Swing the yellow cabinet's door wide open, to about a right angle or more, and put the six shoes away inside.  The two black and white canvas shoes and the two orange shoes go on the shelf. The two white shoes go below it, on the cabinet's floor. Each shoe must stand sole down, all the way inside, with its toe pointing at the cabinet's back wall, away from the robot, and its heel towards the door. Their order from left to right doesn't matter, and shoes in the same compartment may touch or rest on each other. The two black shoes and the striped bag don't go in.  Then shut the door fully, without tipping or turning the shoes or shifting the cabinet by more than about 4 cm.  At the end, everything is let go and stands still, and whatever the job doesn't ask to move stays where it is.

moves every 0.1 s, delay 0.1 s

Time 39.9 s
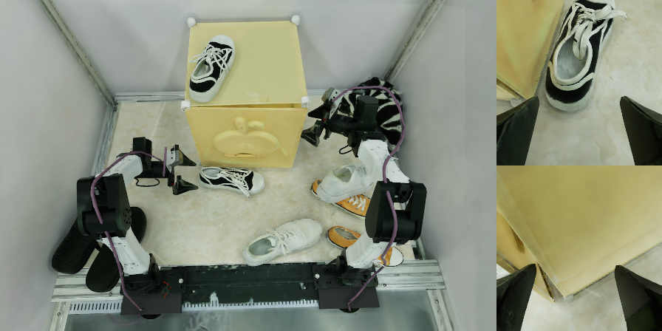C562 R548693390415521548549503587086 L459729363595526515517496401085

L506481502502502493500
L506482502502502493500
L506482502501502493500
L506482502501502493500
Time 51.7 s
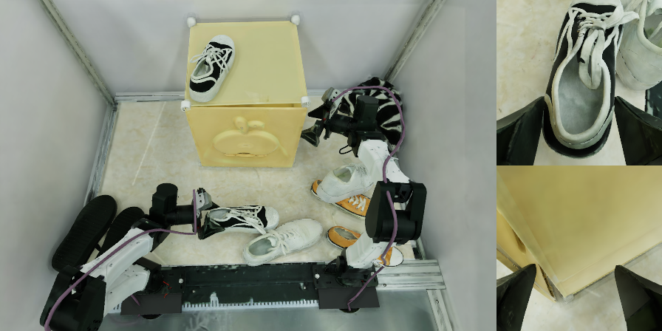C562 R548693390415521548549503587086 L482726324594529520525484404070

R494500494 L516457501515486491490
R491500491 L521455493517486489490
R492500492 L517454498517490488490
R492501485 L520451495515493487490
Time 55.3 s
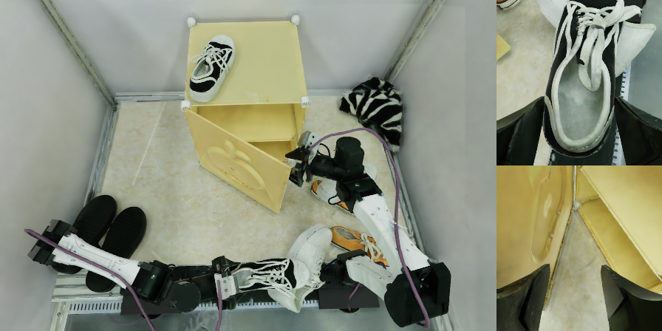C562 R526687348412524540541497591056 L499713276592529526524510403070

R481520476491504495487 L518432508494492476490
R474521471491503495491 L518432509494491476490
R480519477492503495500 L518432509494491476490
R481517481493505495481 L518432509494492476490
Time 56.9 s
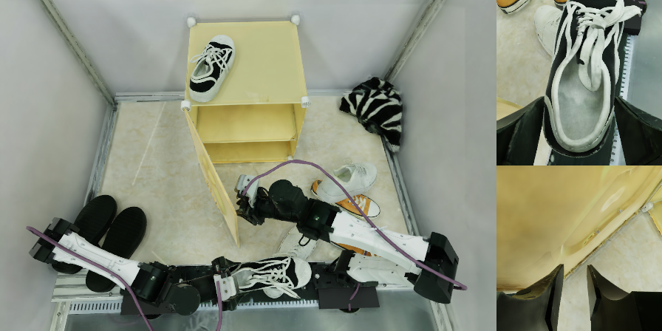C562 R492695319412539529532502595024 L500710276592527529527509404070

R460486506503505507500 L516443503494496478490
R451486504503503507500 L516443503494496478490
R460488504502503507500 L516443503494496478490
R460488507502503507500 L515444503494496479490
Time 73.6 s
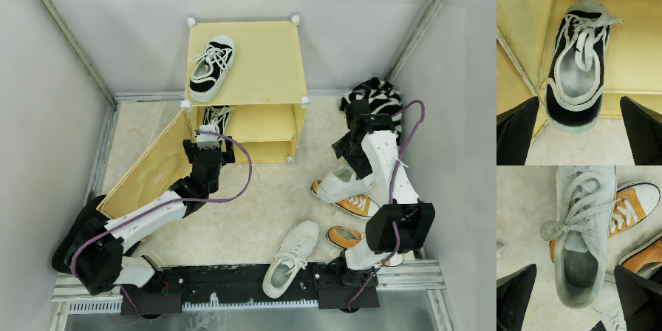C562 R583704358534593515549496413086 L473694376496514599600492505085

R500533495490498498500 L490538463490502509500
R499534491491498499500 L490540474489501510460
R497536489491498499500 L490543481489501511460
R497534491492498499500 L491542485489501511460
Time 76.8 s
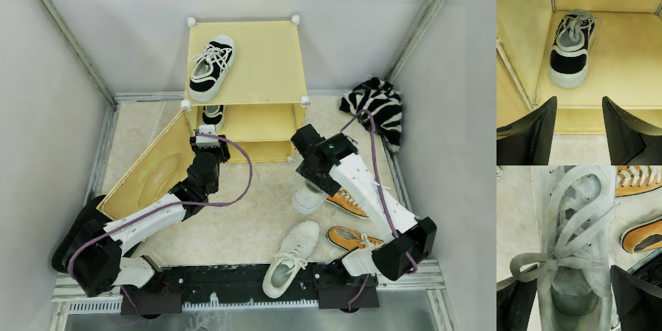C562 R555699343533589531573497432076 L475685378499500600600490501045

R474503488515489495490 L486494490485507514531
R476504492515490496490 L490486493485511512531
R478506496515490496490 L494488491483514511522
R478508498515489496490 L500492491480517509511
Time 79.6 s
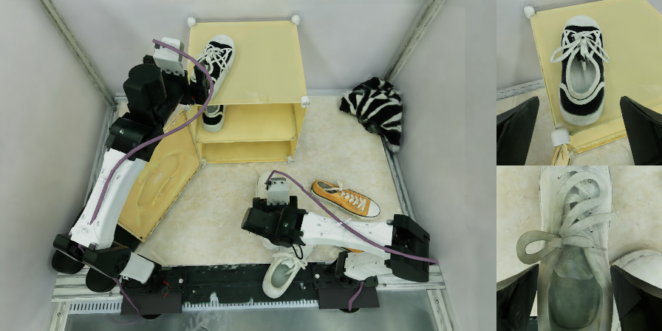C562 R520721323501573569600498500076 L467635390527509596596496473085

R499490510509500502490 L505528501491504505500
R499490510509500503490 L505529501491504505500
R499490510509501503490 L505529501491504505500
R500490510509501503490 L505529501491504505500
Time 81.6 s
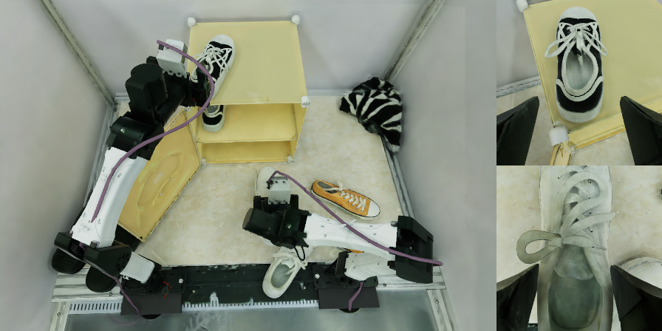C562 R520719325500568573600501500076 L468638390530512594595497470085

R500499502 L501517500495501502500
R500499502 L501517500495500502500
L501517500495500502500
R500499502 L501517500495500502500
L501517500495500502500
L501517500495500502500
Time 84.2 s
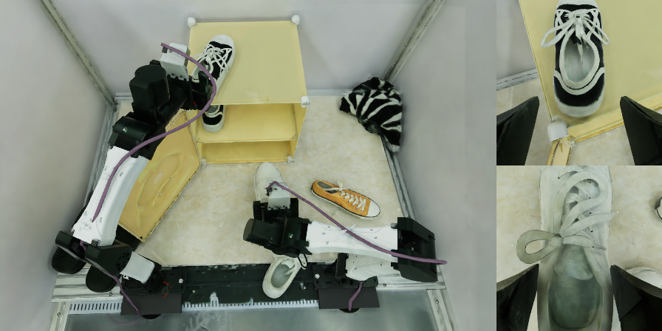C562 R520718325498558581600498504076 L468643390530517594595497470085

R490503545503498504490
R483507542500494504490
R480511539497492505490
R480512541496492505490
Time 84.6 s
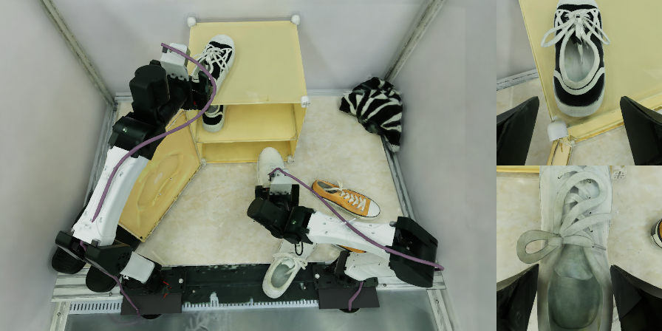C562 R521719339500553585600499500076 L468643390530517594595497470085

R479509542497491506490
R478505536498491506490
R477500539499492507490
R474494544501492509490
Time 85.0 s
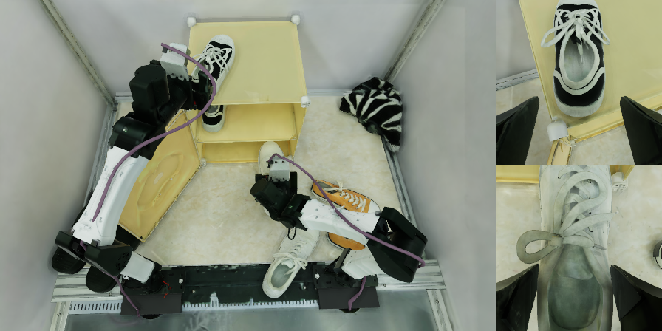C562 R523724349502556583600496500076 L468643390530517594595497470085

R472489542502493510490
R472486549503493511490
R472485551504493511490
R472485543504493512490
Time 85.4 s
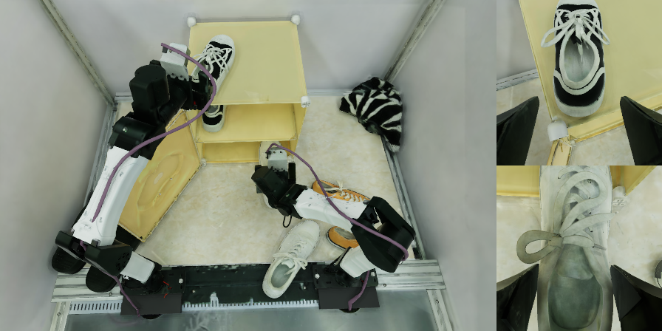C562 R523727358503558581600494501076 L468643390530517594595497470085

R475490535502494511490
R476495527500494510490
R476498524498495510490
R478503522497496509490
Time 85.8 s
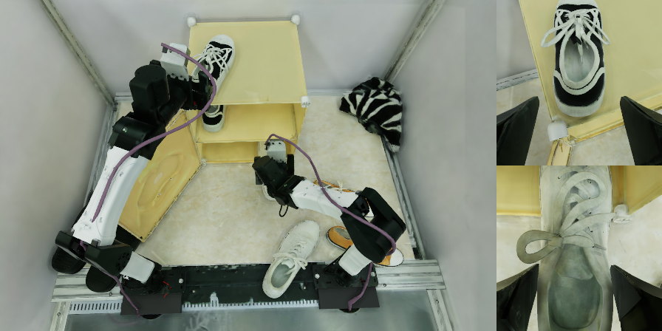C562 R523729367503559581600494501076 L468643390530517594595497470085

R480503516497496509490
R482503511497495508490
R483503508497495508514
R483503508498495508511
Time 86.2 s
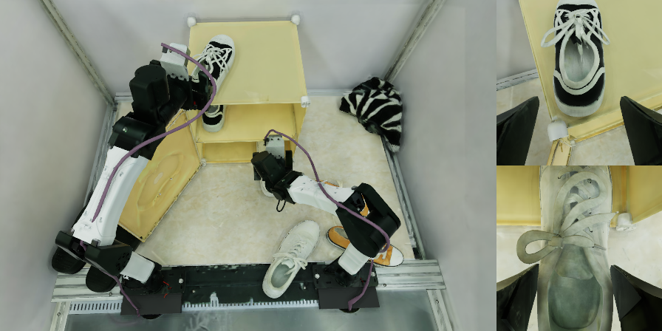C562 R522729370503559581600495500076 L468643390530517594595497470085

R485500498500496507511
R487497486503496506500
R489502476509497504500
R492506469514497504500
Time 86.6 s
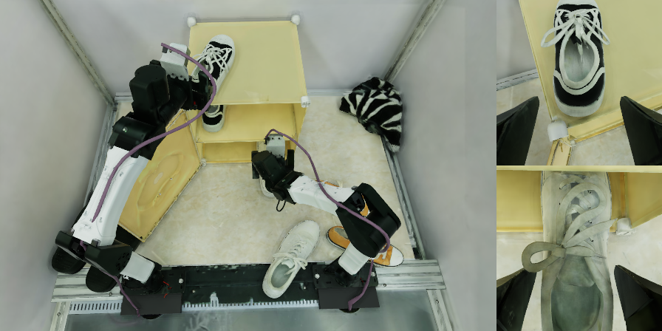C562 R522728370503556583600497498085 L468643390530517594595497470085

R490510473518497505500
R490510483520497506500
R489505492518498506500
R487503496516497506500
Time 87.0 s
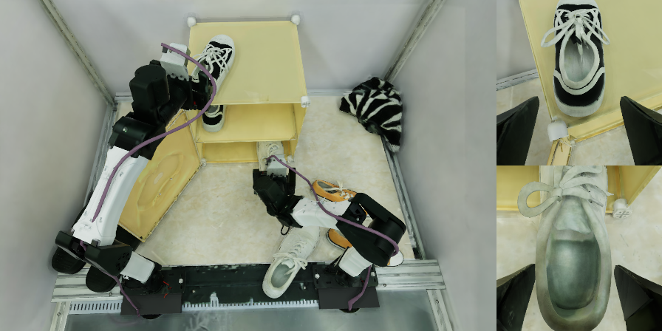C562 R523731361503541591600496498085 L468643390530517594595497470085

R486505497513496505500
R488508495511495503500
R489510494510495502500
R489508495507494502500
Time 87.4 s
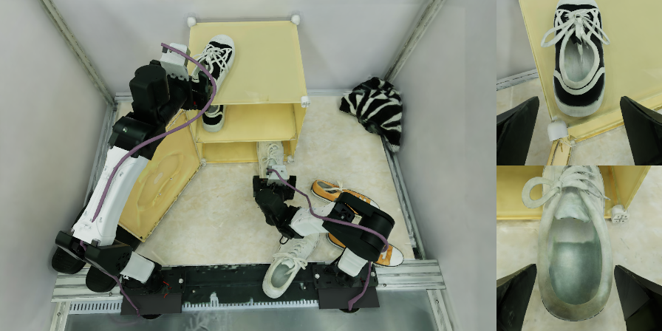C562 R522732359504527596600499496085 L468643390530517594595497470085

R489508495507494502500
R489508494507494502500
R488509495504493501500
R488509495501492500500
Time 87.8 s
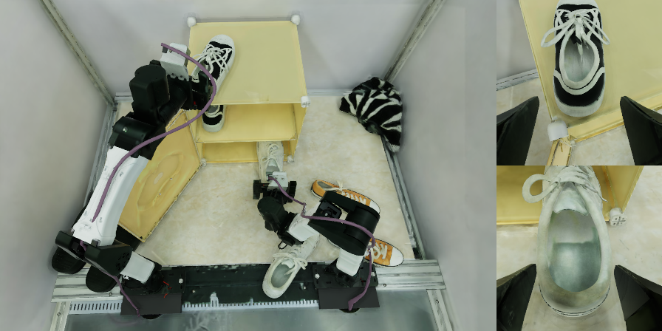C562 R522733358506518598600500494085 L468643390530517594595497470085

R488505498500492501500
R489506498498492500500
R489509497497492499500
R490512497496492498500
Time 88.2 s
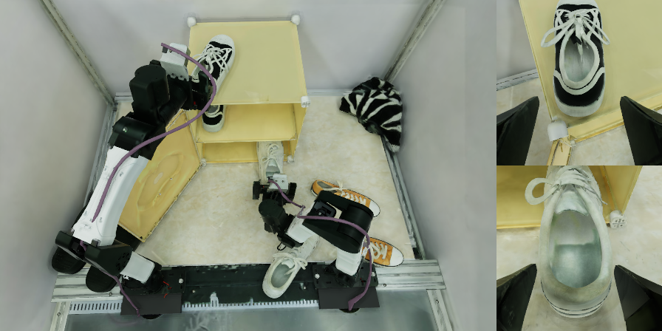C562 R522732358506514599600502494085 L468643390530517594595497470085

R489512497496491498500
R489512497496491498500
R489512497496491498500
R489512497496491498500
R489512497496491498500
R489512497496491498500
R489512497496491499500
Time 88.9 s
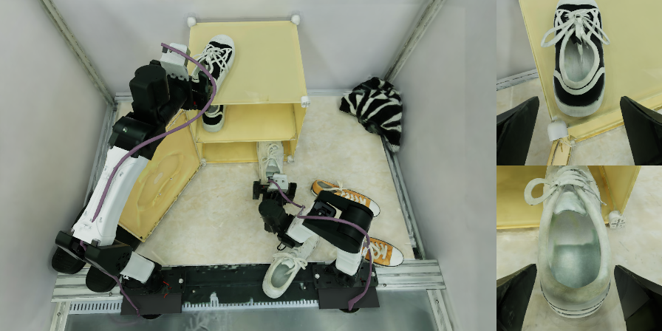C562 R522732358506514599600502493085 L468643390530517594595497470085

R489511497496492499500
R490508498497493499500
R491506498498494500500
R492505498498495500500
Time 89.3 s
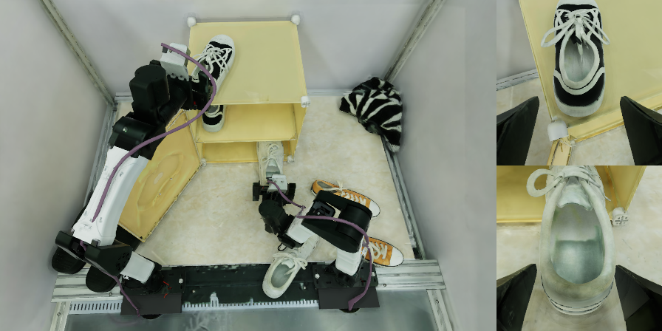C562 R521733357504515599600501496086 L468643390530517594595497470085

R492505498498495500500
R492505498498495500500
R492505498498495500500
R492505498498495500500
R492505498498495500500
R492505498498495500500
R493505498498495500500
R495504499499496500500
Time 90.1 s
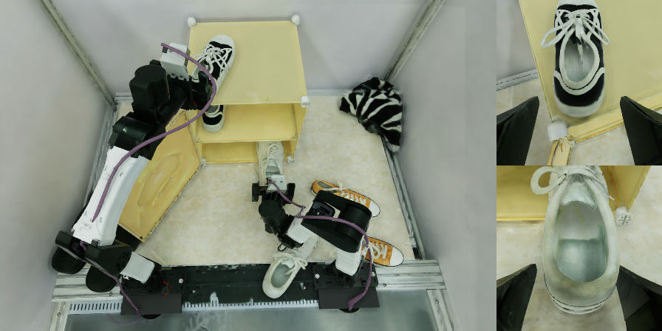C562 R521734357502516599600501498086 L468643390530517594595497470085

R496503499
R497502500
R497500500
R497499500
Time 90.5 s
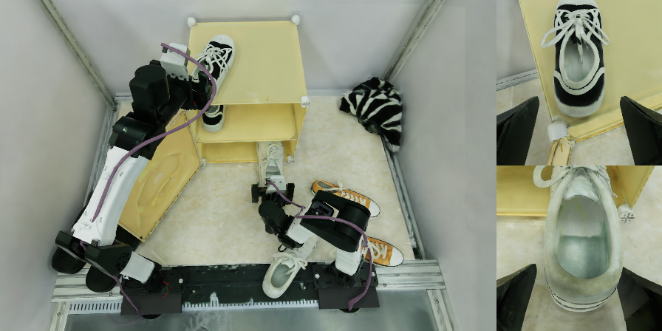C562 R520735357500517599600499500086 L468643390530517594595497470085

R497499500
R497499501
R497499501
R497499501
R498499501
R498499501
R497499501
R500498496
R504497492
R503497492
R501494496
R499490501502501504464
R499489503502501504464
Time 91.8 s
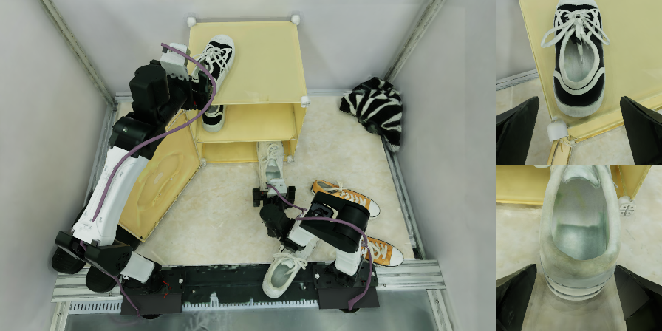C562 R521737354499519598600497502086 L468643390530517594595497470085

R499489503502501504474
R498489503502501504483
R499479508504501504483 L502504507
R500469513506501504483 L504508514499500500500
R499467528507501505490 L507513520498499500500
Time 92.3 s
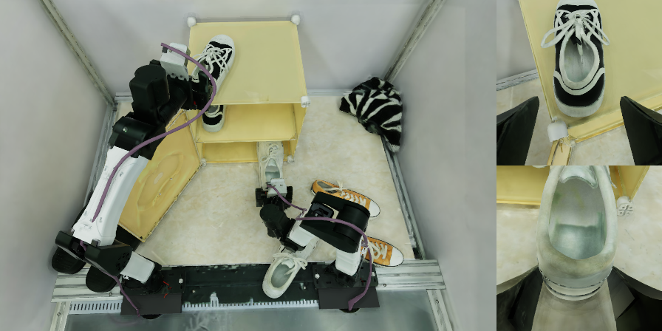C562 R522737354499519598600496502068 L468642390530517594595497470085

R497466541508501505490 L509518526496499501500
R497470541508501506490 L507513521497499501500
R494472547508502506490 L506504519
R492477549507501505490 L504496517501499499500
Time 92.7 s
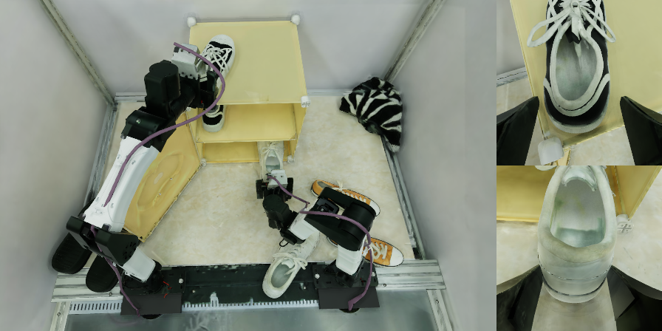C562 R522734361498518598600496503068 L471651397530523593595498470085

R491478546507501505490 L503490515502499498500
R492479550507501505490 L504494518502498498500
R493480550506501504490 L504500520500498499500
R493480546506500504490 L503500518
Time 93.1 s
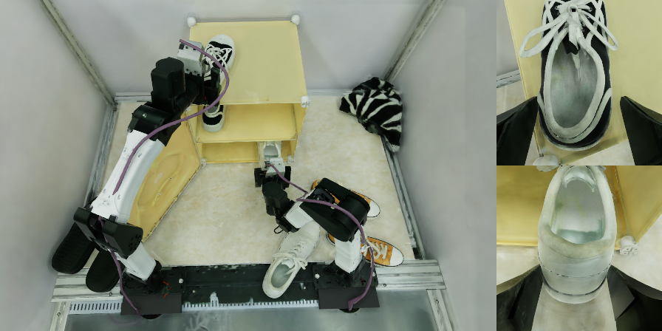C562 R521733373498516599600497502068 L472653401530524592595498470085

R494482549506500504490 L502498518
R494484550506500504490 L502499515500498499500
R494485544506500504490 L501494512
R496489544507500504490 L500491509502498498500
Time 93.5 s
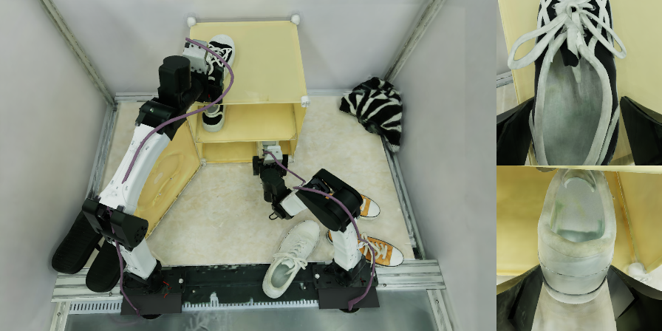C562 R519733384499515599600497502068 L474656406528526592596499471085

R498493542507500503490 L498492504
R498495542508500503490 L498493503
R500497541507500503490 L498493503
R502496529505500503490 L498493503
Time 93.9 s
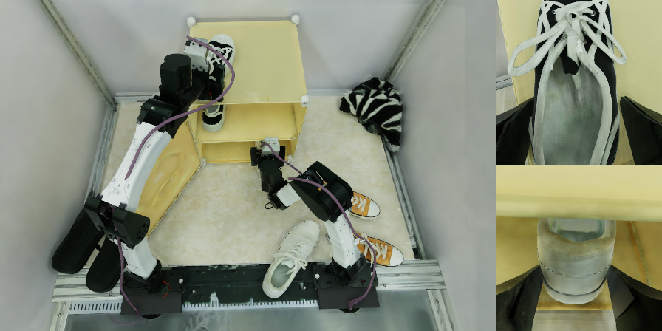C562 R518734394499511599600498501068 L474656407528526592596499471085

R503495520503500503490 L498493503
R503496510502500502519 L498493503501499498460
R503496506501501502519 L498492503501499498460
R503496494500502502517 L499493502501499498460
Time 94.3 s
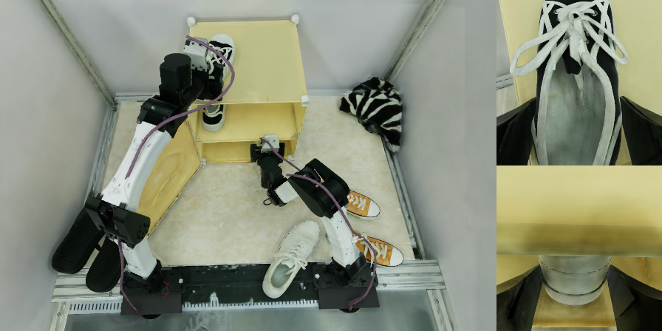C562 R518734397498509600600499502068 L474656407528526593596499472080

R503495483500503502500 L499493501501499498460
R503494469498505503500 L499493501501500498460
R501486460498508504500 L499493501
R498474458500511506500 L499493501
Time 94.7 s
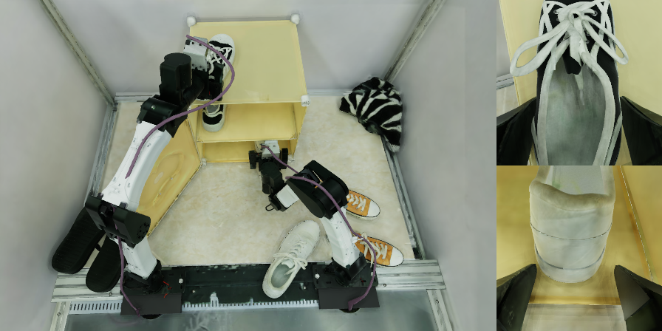C562 R519740393499513599600495502086 L474656407528526593596499472081

R499466460499515506500 L498485499502499498490
R504469460496519505500 L498478497503499498490
R509475462493521504500 L497472496505499497490
R528467473493517502500 L500459487507500496490
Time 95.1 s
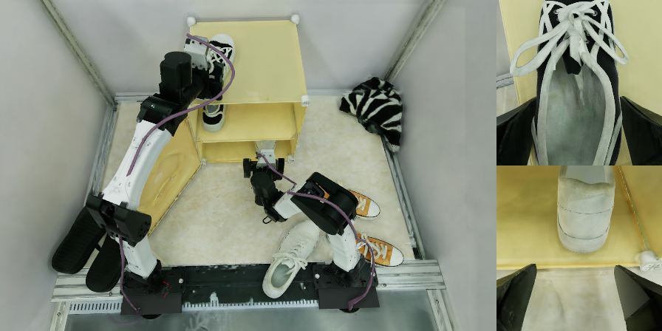C562 R514731378504516599600500496086 L474656407527527592596499472081

R544458484494513500500 L503445478510500495490
R552454495496509500500 L511444468511499494490
R554457500497507500500 L517446462512499493490
R548467502496504499500 L524452453512499493490
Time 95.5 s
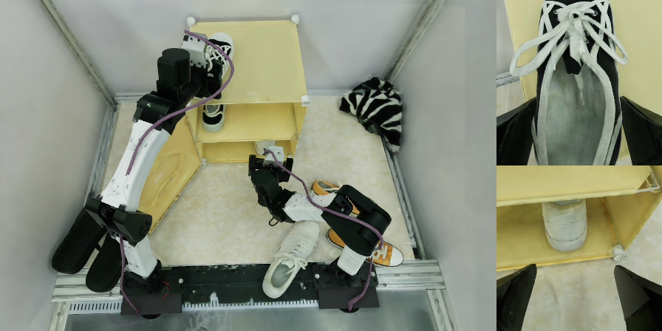C562 R522717373513519597599503487086 L474652404526528592596499473081

R533484500494501497500 L517454458512499492490
R531485498494499497500 L510454457512498493490
R531481498494498498500 L505455459513497493490
R537474498495499499500 L507458456513497493490
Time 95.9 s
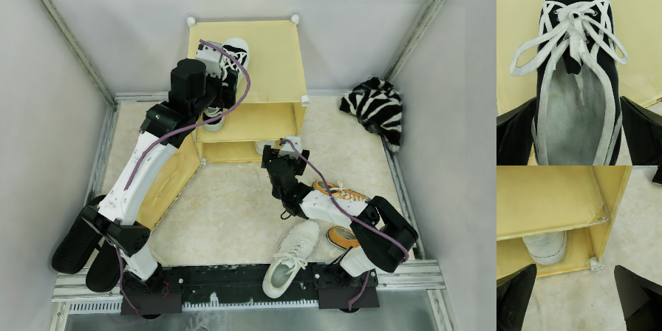C562 R532709374514521597599504485086 L484648393530526592595499469081

R531476499497500499500 L505462463512497493490
R530475498496500499500 L509459461513499493490
R529476498495499499500 L506458461514498493490
R535470499495500500500 L505461456515498493490
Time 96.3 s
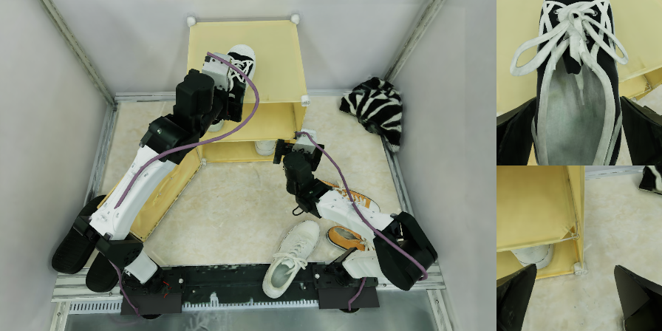C562 R541703374514524596599504485086 L488646382531524592595501468081

R529466501 L504462462514498493490
R526461500499500503500 L502461462515499493490
R527464498498500503500 L500461463515498493490
R533462496496501503500 L501466458515498495490
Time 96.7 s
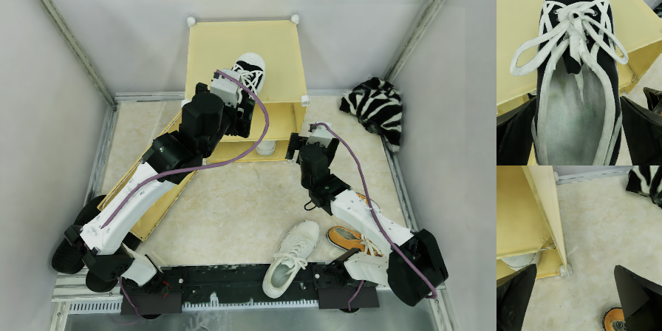C562 R550695374515527595599505484086 L493644371533520592594503466081

R528466496498501503500 L500468464513499495490
R527464494498501503500 L501472465513499495490
R528466493497501503500 L500477467513497495490
R534463492496502503500 L502484462512497497490
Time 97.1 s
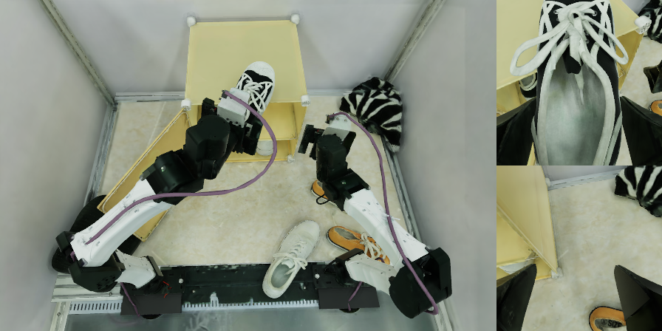C562 R558687373515530594598508481086 L498643359536516592592507463081

R528466493498502503500 L502482468511497496490
R527465490498501502500 L504487472510497495490
R528467489497501502500 L502493478509494494490
R535463489497502502500 L504501476507493494490
